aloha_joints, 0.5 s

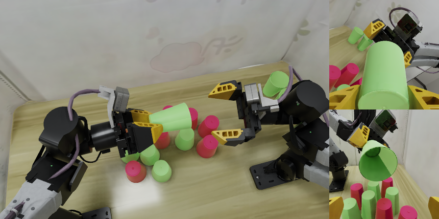R joints 20 37 8 29 -56 0, 157 -104 213, 23 97 1, 97 -23 1, 87. L joints -33 58 24 26 55 -38, 162 39 232, 2 -100 -8, -73 -7 68, 45. Camera -5 61 713, 37 -10 -92, -25 -97 0
[-0.583, 1.013, 0.421, 0.460, 0.964, -0.655, 0.47, 0.357, 0.637, 0.138, 0.511, -0.977, -0.007, 0.93]

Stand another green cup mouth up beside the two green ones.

[-0.557, 1.031, 0.409, 0.514, 1.057, -0.643, 0.37, 0.481, 0.943, 0.211, 0.820, -1.051, 0.091, 0.94]
